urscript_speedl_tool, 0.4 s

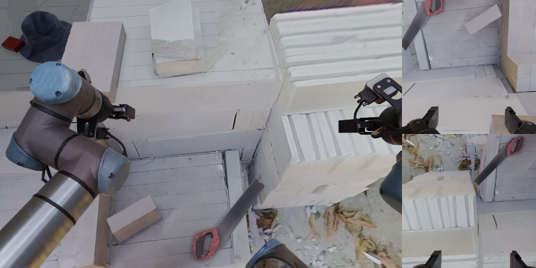R 375 555 322, 0 88 47, -100 1 -2, 88. L -238 686 422, 5 94 35, -100 5 2, 87. Camera 1480, 1 88 48, 100 -2 0

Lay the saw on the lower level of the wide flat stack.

speedl(in_tool([0.000, 0.000, 0.000, 0.00, 0.00, 0.00]), a=5) # right
rq_move(0) # right
speedl(in_tool([0.026, -0.194, 0.264, 0.05, 0.16, 0.07]), a=5) # left
rq_move(1) # left
